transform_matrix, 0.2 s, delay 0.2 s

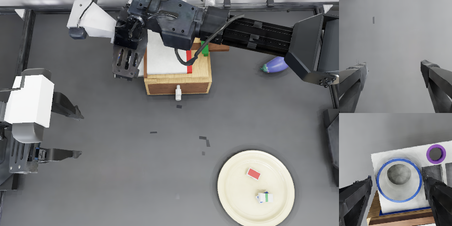R 193 111 104, 6 27 -96, 99 -16 1, 58. L -3 179 206, 0 -58 -82, -100 0 0, 59. Camera -116 8 679, 30 1 -95, -1 -100 -1
right matrix: 0.154 0.986 0.059 0.193 0.948 -0.164 0.273 0.111 0.279 0.014 -0.960 0.104; gripper: 0.058
left matrix: 0.003 -1.000 0.003 -0.003 -0.817 -0.004 -0.576 0.179 0.576 -0.001 -0.817 0.206; gripper: 0.059

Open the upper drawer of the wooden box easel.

right matrix: 0.155 0.986 0.056 0.193 0.949 -0.164 0.269 0.111 0.275 0.012 -0.961 0.103
left matrix: 0.003 -1.000 0.002 -0.003 -0.817 -0.004 -0.576 0.179 0.576 0.000 -0.817 0.206
